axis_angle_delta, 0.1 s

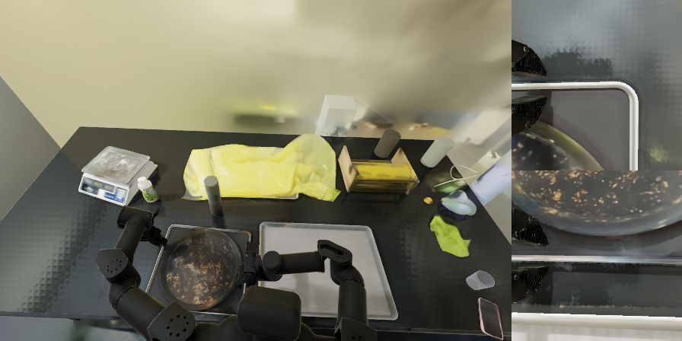R 264 93 35, -9 10 -99, 0 -99 -10, 23. L 427 559 35, 9 -10 -99, 1 -99 10, 22. Camera -42 39 1235, 65 4 -76, 9 -100 2

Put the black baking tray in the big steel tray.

right position: 0.0 0.0 -0.4; rotation: 0.73 0.68 -0.08 0.1; gripper: 2.3
left position: 0.0 0.0 -0.4; rotation: 0.16 0.71 -0.68 0.1; gripper: 2.3
